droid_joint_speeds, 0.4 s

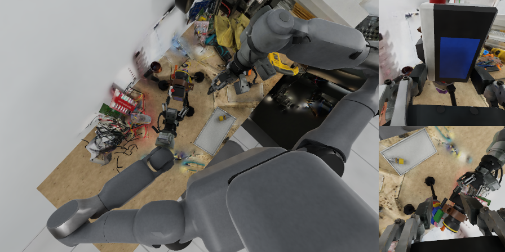R joints -139 -29 124 116 19 41 -75, 339 -80 367, -7 45 -89, -14 88 45, 50. L joints 14 -24 67 -133 -49 -10 -39, 411 45 243, 80 -55 -23, -56 -83 1, 62. Camera 172 95 1094, 11 -5 -99, -39 -92 0

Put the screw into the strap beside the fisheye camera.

[0.07, 0.16, -0.13, 0.32, -0.27, 0.17, 0.00, 0.43, 0.00, 0.00, 0.00, 0.00, 0.00, 0.00, 0.00, 0.75]
